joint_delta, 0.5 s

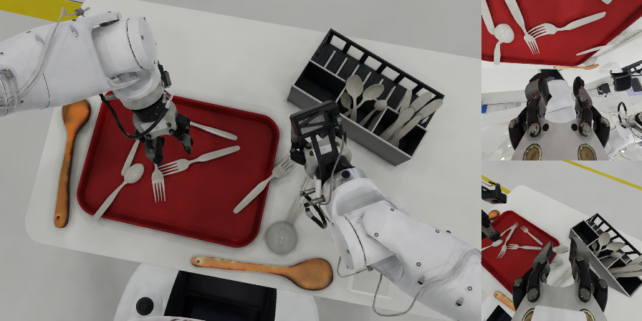R joints -23 -36 -7 -116 -19 33 8, 449 -77 224, 72 48 -50, 55 -83 0, 32. L joints -2 -60 32 -71 -64 37 -58, 360 147 148, -41 -33 -85, 40 -90 16, 45. Camera 227 -11 998, 16 4 -99, 22 -98 0

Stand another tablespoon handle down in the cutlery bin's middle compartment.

R590464592591624529744468 L474603566327611421625501
